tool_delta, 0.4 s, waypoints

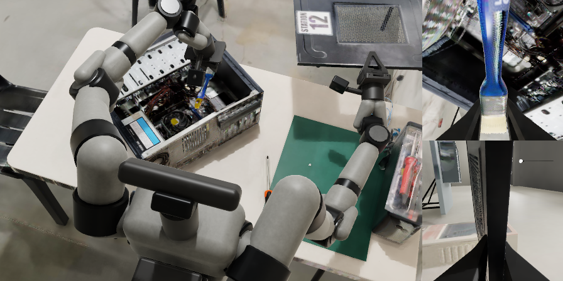R 433 954 836, 8 -21 97, -3 -98 -21, 11. L 2 1021 852, 18 98 12, -95 14 28, 25. Camera 1242, 0 86 51, 100 0 0

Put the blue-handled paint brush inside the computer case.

R500500500500500500489 L517512635500500500475
